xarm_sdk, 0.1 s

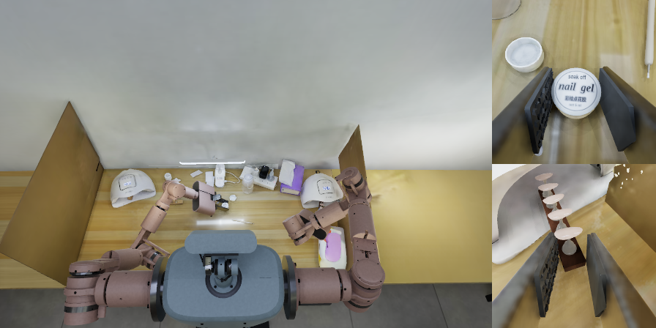R 410 -429 51, 61 -47 -64, -61 -79 0, 21. L 473 25 23, 6 -71 -70, -100 -8 0, 33. Camera -182 -35 1380, 55 -3 -83, -2 -100 2
right.set_servo_cartesian([410.0, -428.7, 50.6, -179.9, -50.3, -37.6])
right.set_gripper_position(221)
left.set_servo_cartesian([473.2, 24.9, 23.5, -179.9, -45.3, -85.5])
left.set_gripper_position(347)

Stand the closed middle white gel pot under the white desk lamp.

right.set_servo_cartesian([375.5, -392.8, 43.7, -179.5, -54.9, -36.8])
right.set_gripper_position(165)
left.set_servo_cartesian([473.0, 24.8, 23.5, -179.9, -45.4, -85.5])
left.set_gripper_position(242)
